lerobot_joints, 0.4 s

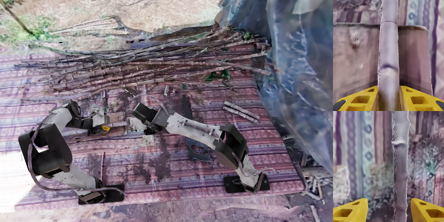R joints 58 128 107 -45 7 -39, 299 109 72, 31 28 -91, 94 4 34, 43. L joints 17 109 65 -56 42 104, 312 316 34, 8 -66 -74, -99 -13 2, 19. Camera 4 36 872, 41 -3 -91, -7 -100 0
{"right_j1.pos": 57.7, "right_j2.pos": 127.7, "right_j3.pos": 106.9, "right_j4.pos": -45.0, "right_j5.pos": 6.8, "right_j6.pos": -38.8, "right_grip.pos": 46, "left_j1.pos": 17.3, "left_j2.pos": 109.2, "left_j3.pos": 65.5, "left_j4.pos": -56.2, "left_j5.pos": 41.5, "left_j6.pos": 103.5, "left_grip.pos": 20}

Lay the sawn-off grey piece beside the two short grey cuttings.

{"right_j1.pos": 56.5, "right_j2.pos": 135.0, "right_j3.pos": 113.2, "right_j4.pos": -43.1, "right_j5.pos": 4.2, "right_j6.pos": -43.2, "right_grip.pos": 46, "left_j1.pos": 17.3, "left_j2.pos": 109.2, "left_j3.pos": 65.5, "left_j4.pos": -56.2, "left_j5.pos": 41.5, "left_j6.pos": 103.5, "left_grip.pos": 0}
